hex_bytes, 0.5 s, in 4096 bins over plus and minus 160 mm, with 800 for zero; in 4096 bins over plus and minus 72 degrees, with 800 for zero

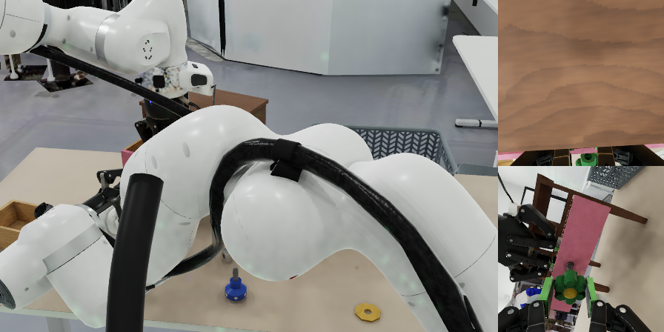R -196 532 936, 48 -1 88, 24 96 -12, 36. L -159 526 1011, 1 100 1, 88 0 -48, 21. Camera 671, 0 46 89, 100 0 0

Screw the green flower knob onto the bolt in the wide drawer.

7F67F889B8097FA802FEF800800800800800800FFF
